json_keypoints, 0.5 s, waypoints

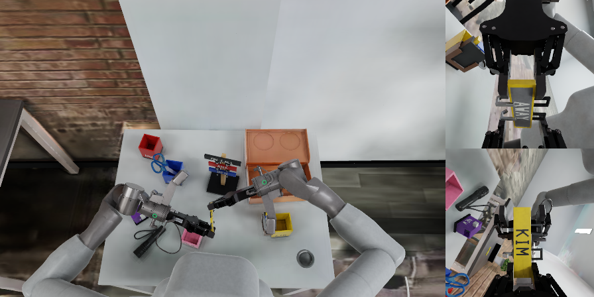R 311 14 240, -30 92 -24, -48 7 88, 23. L 242 19 202, -32 -93 -17, -49 1 87, 46. Camera 15 -21 1214, 45 1 -89, 2 -100 0
{"right": {"points": [346.9, -96.7, 269.1, 321.3, 12.5, 221.3, 300.5, 15.6, 259.4]}, "left": {"points": [280.5, 130.5, 222.4, 225.4, 19.1, 230.5, 258.0, 18.5, 172.8]}}

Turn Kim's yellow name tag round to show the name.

{"right": {"points": [347.7, -100.9, 264.1, 322.4, 11.0, 227.3, 313.5, 13.0, 245.1]}, "left": {"points": [290.7, 159.8, 229.3, 235.3, 48.3, 236.5, 269.5, 48.2, 177.8]}}
